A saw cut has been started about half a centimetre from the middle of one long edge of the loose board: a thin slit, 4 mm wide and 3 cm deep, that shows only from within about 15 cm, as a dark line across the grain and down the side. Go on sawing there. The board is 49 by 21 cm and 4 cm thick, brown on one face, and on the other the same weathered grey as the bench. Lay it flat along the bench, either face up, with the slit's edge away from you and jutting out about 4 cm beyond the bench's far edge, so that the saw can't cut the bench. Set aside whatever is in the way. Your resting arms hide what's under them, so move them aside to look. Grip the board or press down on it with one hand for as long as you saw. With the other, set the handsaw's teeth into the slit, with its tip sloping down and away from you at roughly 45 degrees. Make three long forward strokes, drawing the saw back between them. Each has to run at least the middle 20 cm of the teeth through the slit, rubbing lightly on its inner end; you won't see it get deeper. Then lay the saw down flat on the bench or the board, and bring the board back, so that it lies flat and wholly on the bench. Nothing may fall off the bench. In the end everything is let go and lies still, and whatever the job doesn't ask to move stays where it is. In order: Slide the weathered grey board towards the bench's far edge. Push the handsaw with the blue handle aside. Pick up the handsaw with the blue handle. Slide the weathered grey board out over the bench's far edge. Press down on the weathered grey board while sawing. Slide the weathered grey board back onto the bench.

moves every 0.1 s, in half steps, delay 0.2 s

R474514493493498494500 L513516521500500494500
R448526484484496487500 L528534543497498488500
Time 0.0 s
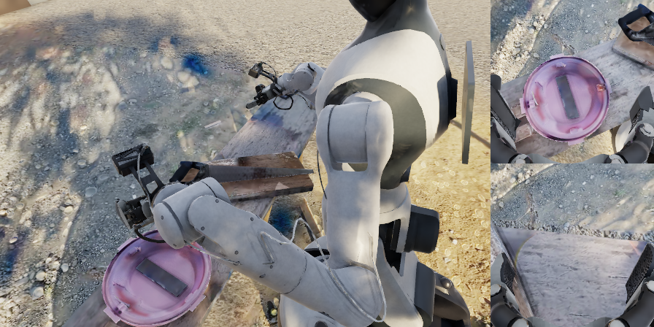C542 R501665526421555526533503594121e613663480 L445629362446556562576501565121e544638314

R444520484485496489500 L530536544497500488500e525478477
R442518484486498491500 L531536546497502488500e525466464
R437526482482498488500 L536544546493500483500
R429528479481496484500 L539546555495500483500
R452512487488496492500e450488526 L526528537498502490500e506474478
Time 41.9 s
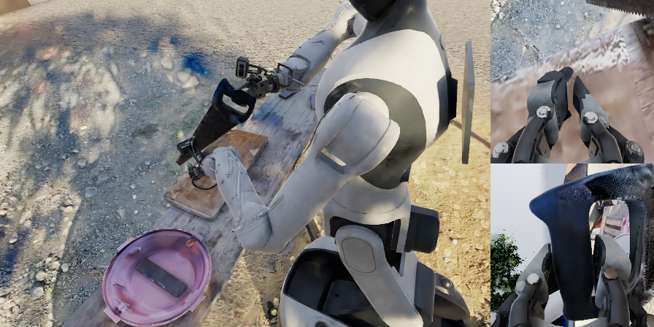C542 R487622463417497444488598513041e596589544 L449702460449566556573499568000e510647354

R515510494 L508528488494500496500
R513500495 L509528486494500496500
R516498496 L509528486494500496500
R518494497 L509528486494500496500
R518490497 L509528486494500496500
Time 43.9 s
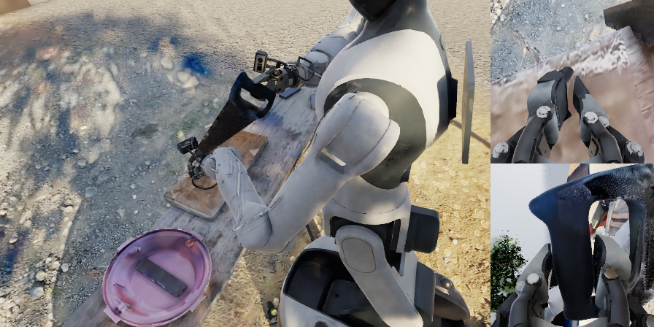C542 R502614458417497445490599511041e610589544 L448702461448565556573500568000e511647354

R511502496 L511528485496500495500
R507504497 L511528485496500495500
R506506498 L511528485496500495500
R507510497 L511528485493500494500
R507512497 L511528485493500494500
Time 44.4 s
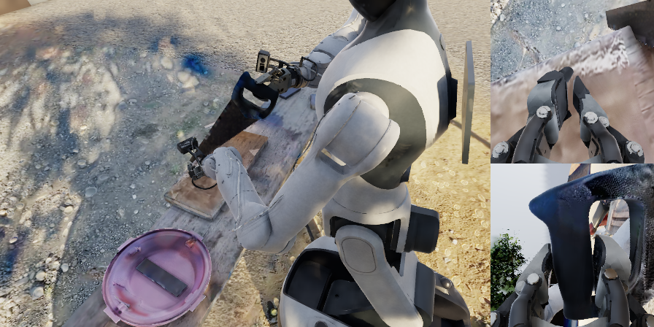C542 R504613457417497444489599511041e611589544 L448702461448565556573500568000e511647354

R506508498 L511528485493500494500
R502504499 L511528485496500495500
R502504499 L511528485496500495500
R502504499 L511528485494500496500
R502504499 L511528485493498494500
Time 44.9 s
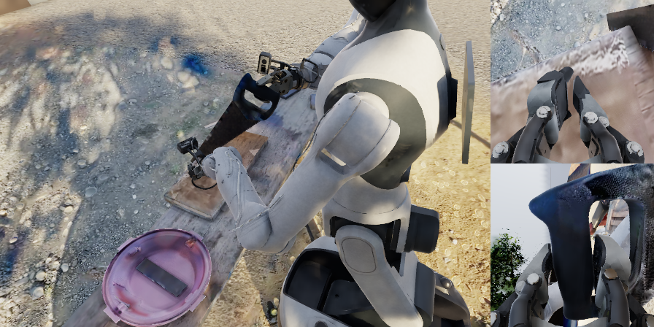C542 R505614456417497444488599511041e611590544 L448702461449565556574500568000e511647354

R500504500 L511528485493498494500
R500504500 L511528485496500495500
L511528485496500495500
L511528485494500496500
L511528485493500494500
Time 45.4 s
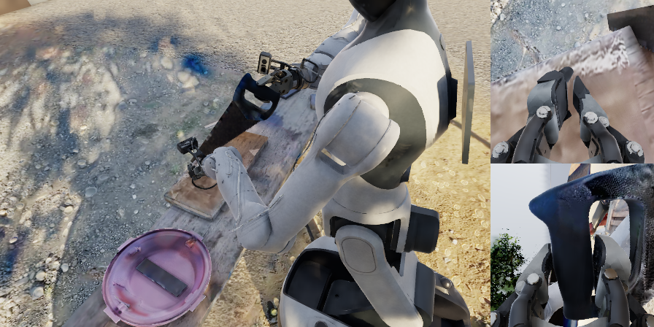C542 R505614456417497444488599511041e611590544 L448702461448565556573500568000e511647354

L511528485493500494500
L511528485494500496500
L511528485496500495500
L511528485496500495500
L511528485493500494500
L510528483493500494500
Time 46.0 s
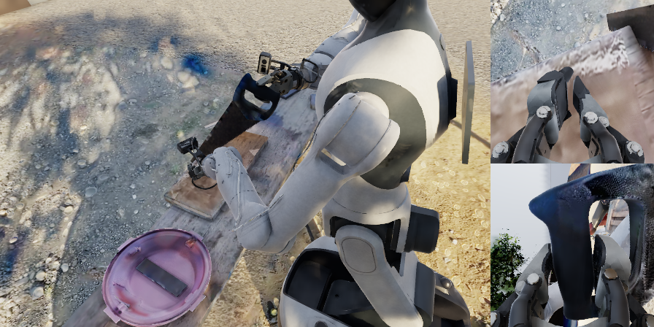C542 R505614457417497444489599511041e611590544 L448702461448565556573500568000e511647354

L511528485494500496500
L511528485496500495500
L511528485496500495500
L510528483493498494500
L510528483493498494500
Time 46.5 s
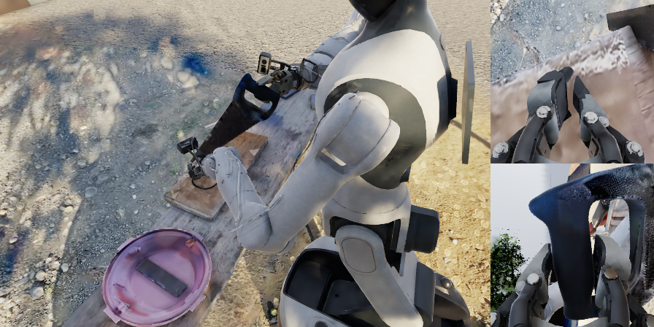C542 R505615457417497444489599511041e611590544 L448702461449565556574500568000e511647354

L511528485494500496500
L511528485496500495500
L511528485496500495500
L511528485494500496500
L511528485493500494500
